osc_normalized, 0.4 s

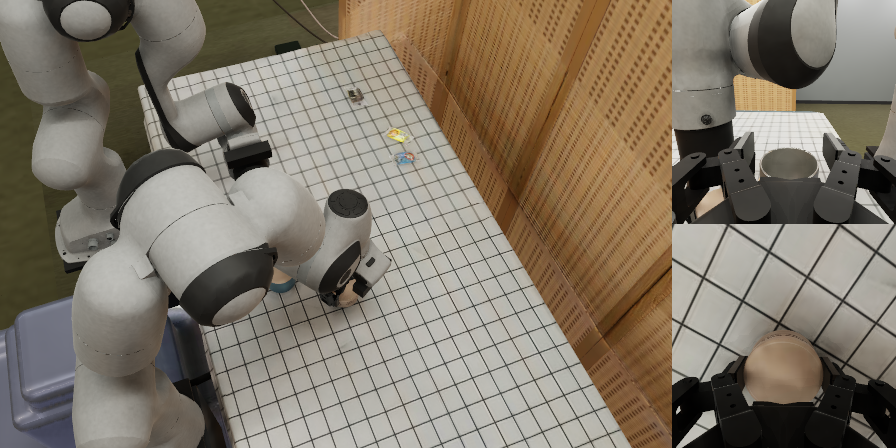R 419 -93 26, -1 0 -100, -85 -52 1, 61. L 301 0 189, 1 -100 -6, -100 -1 0, 61. Camera 198 -645 1218, 18 51 -84, 94 -34 0

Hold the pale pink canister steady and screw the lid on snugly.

[-0.102, 0.069, 0.482, 0.000, 0.000, 0.000, 0.50, -0.002, 0.263, -0.122, 0.128, 0.003, 0.004, -0.99]
